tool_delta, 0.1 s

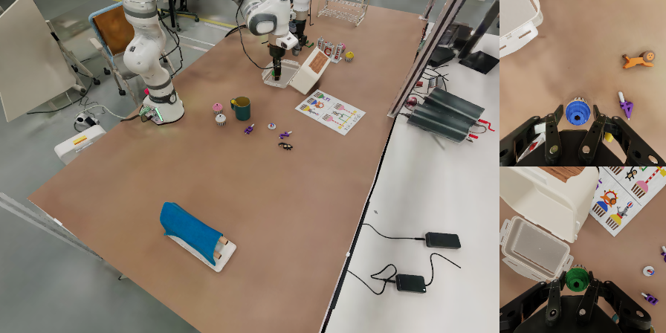R 113 737 1100, 2 100 4, 2 3 -100, 53. L 271 835 1532, 0 100 0, -53 0 85, 67. Camera 858, -2 81 59, 100 3 0

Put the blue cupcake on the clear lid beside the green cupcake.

R512464500496497499501 L500500500500500500499
